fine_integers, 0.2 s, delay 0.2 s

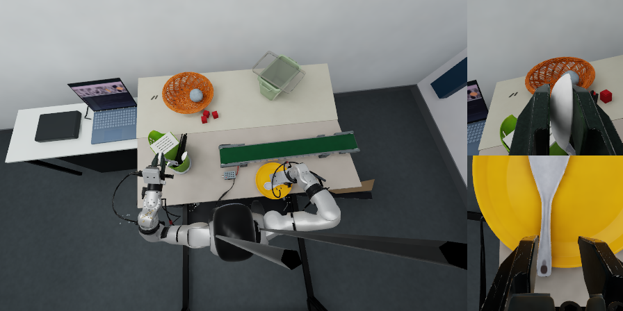R 190 -250 80, 1 9 -100, 100 10 2, 29. L 292 249 327, 99 -14 -3, -14 -97 -18, 12. Camera 53 -4 987, 30 -2 -95, -12 -99 -1
19025,-25050,7950,-20716,-22856,-1194,2947,29240,24896,32696,-21986,3615,-21715,1236

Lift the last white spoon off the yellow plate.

18296,-25661,7307,-20930,-22497,-812,2980,29240,24996,32675,-21968,3598,-21661,0
